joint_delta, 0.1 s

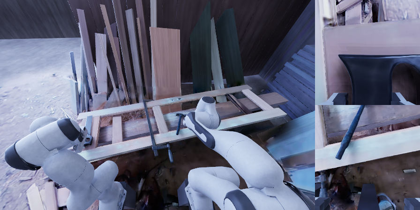R joints 0 -39 -1 -158 0 120 45, 334 -308 315, 2 1 -100, -1 -100 -1, 77. L joints 49 10 -8 -146 11 152 -21, 337 590 103, -8 1 -100, 99 12 -8, 39. Camera -126 -14 1059, 68 -2 -74, -4 -100 -1

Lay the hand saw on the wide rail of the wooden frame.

R500500500500500500500501 L499501500501500499499515
